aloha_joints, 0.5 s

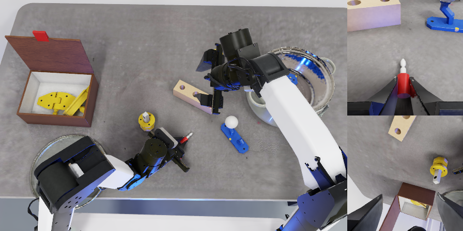R joints 26 101 103 -57 -17 119, 387 -62 239, 32 49 -81, -94 6 -33, 62. L joints -49 116 38 50 -4 -1, 305 -32 10, 61 -62 -50, -71 -70 1, 13. Camera 2 1 882, 41 0 -91, 1 -100 1
[-0.852, 2.028, 0.656, 0.874, -0.063, -0.020, 0.15, 0.462, 1.771, 1.790, -0.992, -0.304, 2.070, 0.70]

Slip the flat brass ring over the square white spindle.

[-0.911, 1.986, 0.769, 0.712, -0.146, -0.034, 0.00, 0.462, 1.771, 1.790, -0.992, -0.304, 2.070, 0.72]
